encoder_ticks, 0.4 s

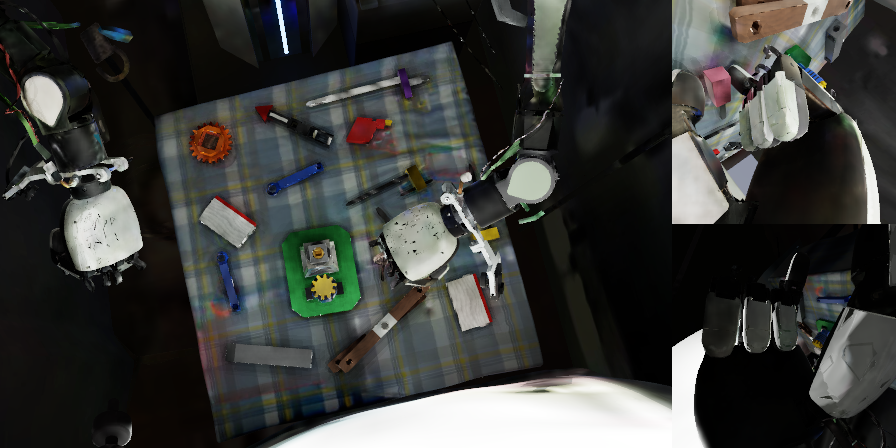R joints -14 -38 45 -56 -34 -27, 424 -334 130, -9 -1 -100, -98 -16 9, 47, tips 38 112 73, 40 40 80, 22 77 8, 37 76 -6, 51 75 -20. L joints 28 -85 112 94 -56 -2, 519 105 11, -38 -15 -91, 34 -94 2, 24, tips 45 -93 67, 42 -42 69, 27 -70 9, 41 -69 -5, 55 -66 -17. Camera 666 -52 1104, -19 5 -98, 23 97 0
1891,1617,2560,1405,1664,1740,47,38,112,73,40,40,80,22,77,8,37,76,-6,51,75,-20,2362,1082,3325,3122,1410,2023,24,45,-93,67,42,-42,69,27,-70,9,41,-69,-5,55,-66,-17

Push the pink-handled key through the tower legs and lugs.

1891,1617,2560,1405,1664,1740,52,38,111,73,40,40,79,22,77,8,37,76,-6,51,75,-20,2363,1076,3323,3130,1416,2022,15,45,-92,66,42,-43,69,27,-70,9,41,-69,-5,55,-66,-17
